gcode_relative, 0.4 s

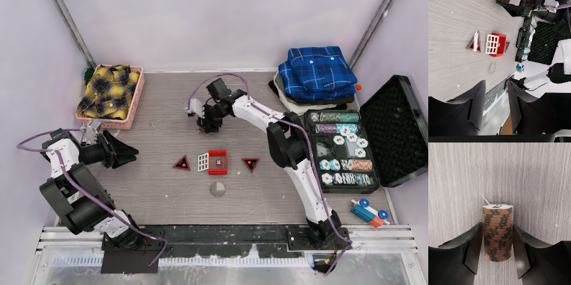R 438 68 26, 11 63 -77, 99 2 15, 38. L 244 304 159, 53 -71 -46, 18 -44 88, 33. Camera -179 21 955, 50 2 -87, 0 -100 -2

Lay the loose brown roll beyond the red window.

T1 G91 G1 X-1.9 Y2.2 Z-1.4 A0.2 B0.1 C0.5 S56.1
T2 G91 G1 X0.0 Y0.0 Z0.0 A0.0 B0.0 C0.0 S33.6
